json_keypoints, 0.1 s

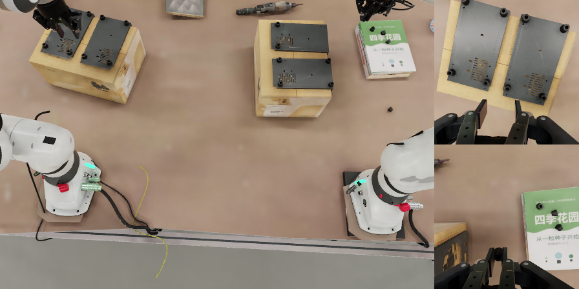R 570 -465 210, 1 3 -100, 4 -100 -2, 16. L 378 509 294, 0 0 -100, 2 -100 0, 44. Camera -278 22 1205, 33 1 -94, 5 -100 1
{"right": {"points": [568.8, -468.1, 329.5, 569.4, -447.3, 210.0, 571.0, -482.8, 209.1]}, "left": {"points": [378.4, 509.2, 413.9, 378.6, 477.1, 293.9, 377.3, 541.5, 293.9]}}

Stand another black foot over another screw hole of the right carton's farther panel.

{"right": {"points": [560.8, -426.9, 347.7, 559.8, -417.2, 227.7, 560.1, -437.7, 227.8]}, "left": {"points": [378.4, 509.1, 413.9, 378.6, 477.4, 293.9, 377.3, 541.1, 294.0]}}
